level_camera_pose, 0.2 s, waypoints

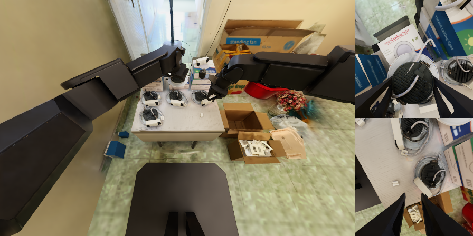R 162 370 343, -25 96 12, 36 -2 93, 34. L 2 372 485, 18 92 35, 89 0 -45, 77. Base. Camera 463, 0 86 51, 100 0 0
R541592336475596512536498593034 L501593371518592535589500455077 B500500500

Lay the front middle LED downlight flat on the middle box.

R539595332475596510531498595034 L500593376516592536591500460071
